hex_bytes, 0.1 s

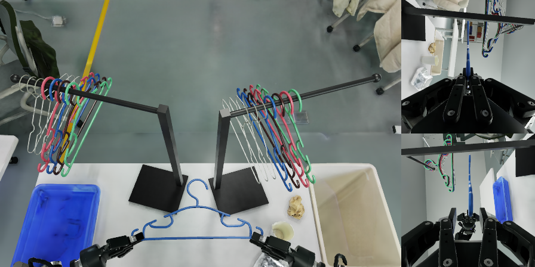R 147 889 134, -89 4 45, 0 100 -8, 39. L -191 895 139, 90 3 43, -1 -100 9, 6. Camera 1223, -1 88 48, 100 1 0

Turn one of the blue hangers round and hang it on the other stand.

76E7F27A180182680C8B88047F07DD814829843FFF
